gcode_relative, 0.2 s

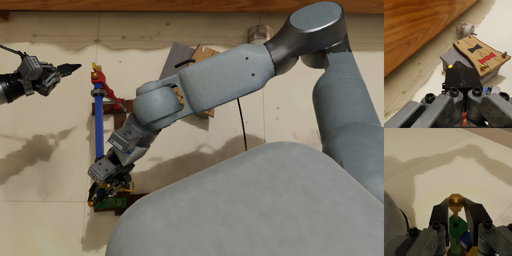R 191 227 380, -38 77 -51, 90 44 0, 18. L 530 143 382, 13 -90 -41, -99 -14 0, 0. Camera 93 13 1203, 20 -9 -98, -41 -91 0

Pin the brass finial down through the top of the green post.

T1 G91 G1 X0.7 Y-1.5 Z-4.1 A0.5 B0.3 C-0.1 S0.0
